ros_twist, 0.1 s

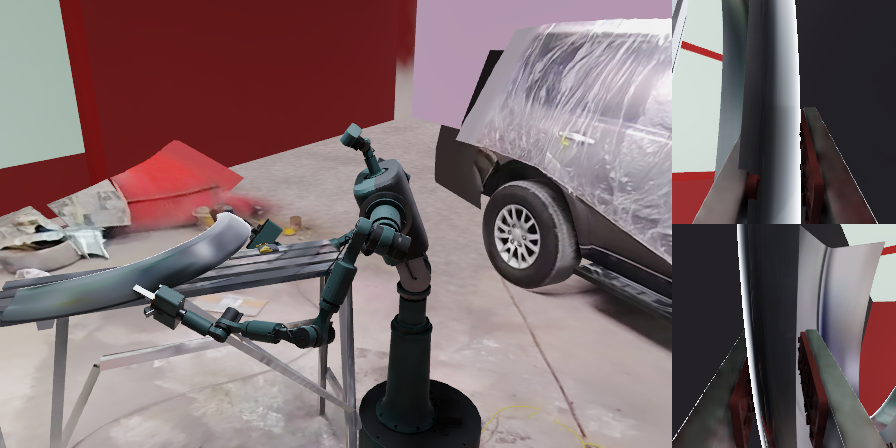R 746 -207 989, 70 23 67, 55 42 -72, 15. L 892 420 996, 90 -9 43, -35 45 82, 10. Base. Head -4 55. Camera 147 1702 1706, 11 -93 -34, -99 -11 0

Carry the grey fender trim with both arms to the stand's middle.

right_twist: {linear: {x: 0.011, y: -0.016, z: -0.112}, angular: {x: 0.00, y: 0.00, z: 0.00}}
right_gripper: {position: 0.000}
left_twist: {linear: {x: 0.014, y: -0.017, z: -0.105}, angular: {x: 0.00, y: 0.00, z: 0.00}}
left_gripper: {position: 0.000}
cmd_vel: {linear: {x: 0.000, y: 0.000}, angular: {z: 0.00}}
head: {pan: 0.00, tilt: 0.00}
